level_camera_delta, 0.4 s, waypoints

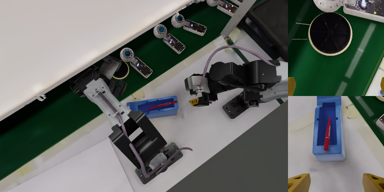R 179 741 187, -66 75 -7, -11 0 99, 57. L -131 792 260, 22 87 44, 88 1 -47, 94. Camera 896, 0 97 23, 100 0 0

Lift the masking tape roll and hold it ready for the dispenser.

R497496495499497502499 L495498528501517501500
